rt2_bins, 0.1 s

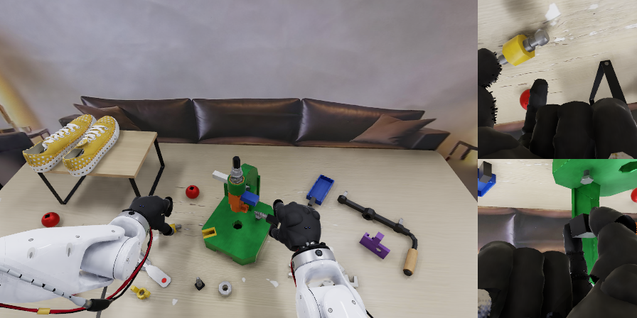R 440 -96 137, 48 55 -69, -86 44 -25, 15, tips -37 -136 193, -18 -152 191, -42 -128 96, -29 -131 86, -8 -124 83. L 488 199 49, 13 -41 -90, 95 30 0, 42, tips -24 126 203, -15 174 190, -28 134 93, -16 135 89, 2 128 78. Camera 83 -17 686, 72 1 -69, 1 -100 -1

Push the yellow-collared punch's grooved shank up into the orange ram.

0 128 128 128 128 128 128 255 128 128 128 128 128 128 128 128 128 128 128 128 128 128 128 128 127 126 128 128 128 136 128 128 128 128 128 128 128 128 128 128 128 128 128 128 128
